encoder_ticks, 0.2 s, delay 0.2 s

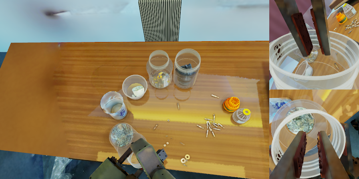R joints 132 -116 32 90 17 -98 -57, 355 55 173, 31 43 -85, -67 -53 -52, 12. L joints -49 -101 142 -117 69 9 17, 354 64 167, 84 -53 -6, -39 -54 -74, 71. Camera 325 -27 800, 36 21 -91, 16 -97 -16
3546,733,2409,3067,2244,931,1398,12,1495,894,3660,718,2836,2147,2237,71

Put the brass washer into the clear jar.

3603,756,2470,3083,2346,798,1314,31,1495,894,3660,718,2836,2147,2237,58
